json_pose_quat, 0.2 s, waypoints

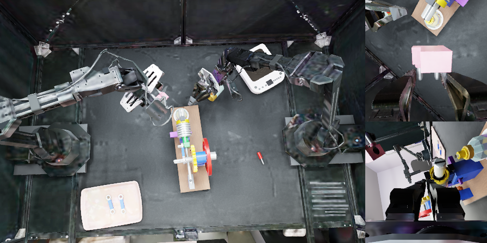R 124 -17 152, -73 66 -15, -8 -30 -95, 0. L 133 101 241, 13 -36 -92, -63 69 -36, 31. Camera -158 24 1053, 23 -1 -97, -4 -100 0
{"right": {"position": [0.124, -0.017, 0.152], "rotation": [0.555, -0.728, -0.210, 0.344], "gripper": 0.000}, "left": {"position": [0.133, 0.101, 0.241], "rotation": [0.000, 0.343, -0.919, 0.194], "gripper": 0.031}}

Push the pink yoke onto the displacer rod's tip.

{"right": {"position": [0.135, -0.005, 0.139], "rotation": [0.513, -0.737, -0.228, 0.378]}, "left": {"position": [0.112, 0.079, 0.269], "rotation": [-0.051, 0.366, -0.910, 0.189], "gripper": 0.000}}
